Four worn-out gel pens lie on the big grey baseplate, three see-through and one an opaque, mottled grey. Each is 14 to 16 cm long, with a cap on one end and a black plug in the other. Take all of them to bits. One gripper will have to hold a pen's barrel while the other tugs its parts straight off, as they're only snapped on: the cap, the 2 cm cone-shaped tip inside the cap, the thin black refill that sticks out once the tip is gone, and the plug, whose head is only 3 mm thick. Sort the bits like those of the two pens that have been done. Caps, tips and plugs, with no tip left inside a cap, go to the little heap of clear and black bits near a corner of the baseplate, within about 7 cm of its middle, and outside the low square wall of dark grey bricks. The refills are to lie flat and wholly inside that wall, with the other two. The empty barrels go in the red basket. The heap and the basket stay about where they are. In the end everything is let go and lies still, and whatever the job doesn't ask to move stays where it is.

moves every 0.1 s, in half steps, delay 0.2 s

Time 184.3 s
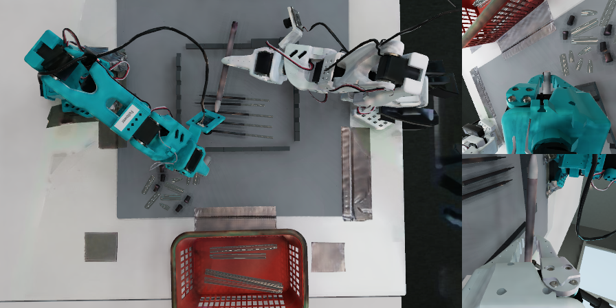C589 R488706291411542518542591499009 L483708243534588467419545537009

L485516475510508514493
L483520477512508514493
L483520477512508512493
L485518481510506510493
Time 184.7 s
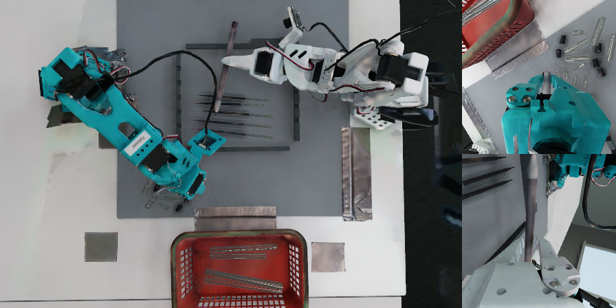C589 R488706291411542518542591499009 L481711238522593472417533545009

L488514486506504508493
L490514492504504506493
L490516496
L492520498
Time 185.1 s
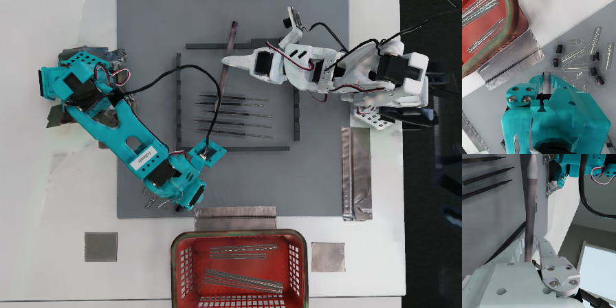C589 R488706291411542518542591499009 L480713235518595475417528548009

L492520498
L490518498
L492510498502502502514
L492506498502502502510
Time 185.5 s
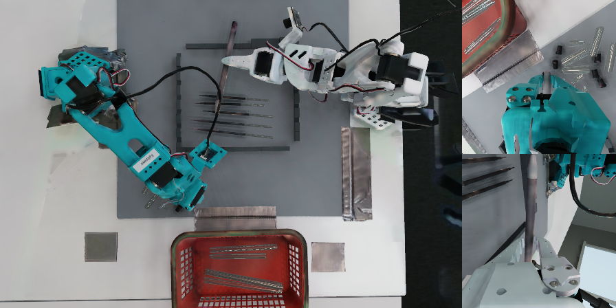C589 R488706291411542518542591499009 L480715235518595476417528548009

L490506498502502502507
L490506498
L492506498
L494504498
